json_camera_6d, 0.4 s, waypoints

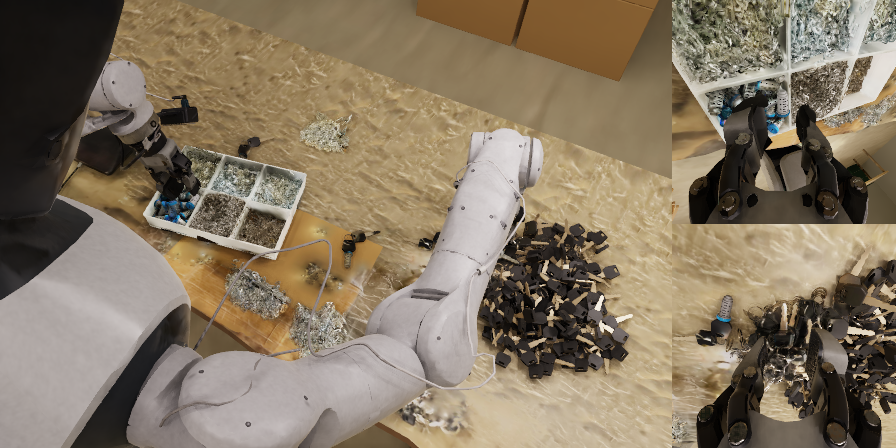R 283 5 1139, 16 39 91, 97 10 -21, 41. L -283 -67 1184, 36 63 69, 88 3 -48, 27. Camera 1005, 0 -57 -82
{"right": {"position": [0.283, 0.005, 1.139], "rotation": [0.170, -0.917, 0.361, 0.973, 0.098, -0.208], "gripper": 0.041}, "left": {"position": [-0.283, -0.067, 1.184], "rotation": [0.316, -0.779, 0.541, 0.879, 0.026, -0.477], "gripper": 0.027}}

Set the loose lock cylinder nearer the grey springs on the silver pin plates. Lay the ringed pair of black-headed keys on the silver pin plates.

{"right": {"position": [0.282, 0.019, 1.157], "rotation": [0.170, -0.914, 0.368, 0.973, 0.098, -0.207], "gripper": 0.040}, "left": {"position": [-0.275, -0.052, 1.199], "rotation": [0.320, -0.779, 0.539, 0.879, 0.032, -0.476], "gripper": 0.017}}
